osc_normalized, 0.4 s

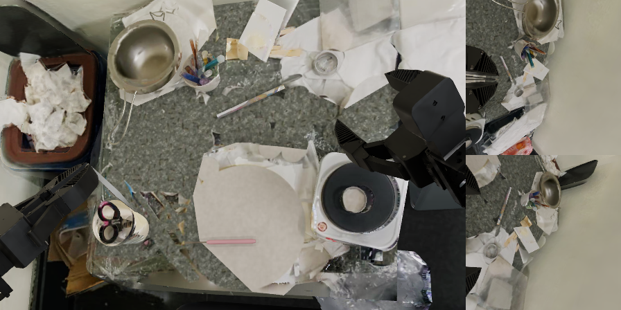R 378 -180 203, 60 60 -53, 71 -71 -1, 80. L 274 189 225, 73 -53 -42, -30 -81 50, 8. Camera 150 -198 859, 23 26 -94, 6 -96 -26

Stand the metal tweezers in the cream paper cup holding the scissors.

[0.000, 0.000, 0.000, 0.000, 0.000, 0.000, -0.69, -0.083, 0.195, 0.063, 0.048, -0.352, -0.276, 1.00]
